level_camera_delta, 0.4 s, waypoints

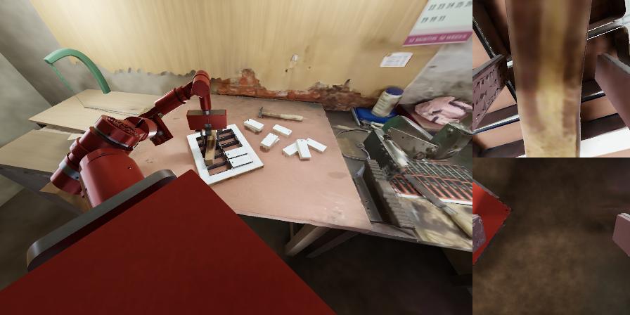R 507 415 -127, 13 97 19, 99 -10 -14, 94. L -122 511 572, -1 100 0, -100 -1 -6, 65. Base. Head 46 47. Camera 559, 0 74 68, 100 -1 0

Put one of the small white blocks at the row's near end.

R500500500 L510452509501491499501 B500500500 E500499
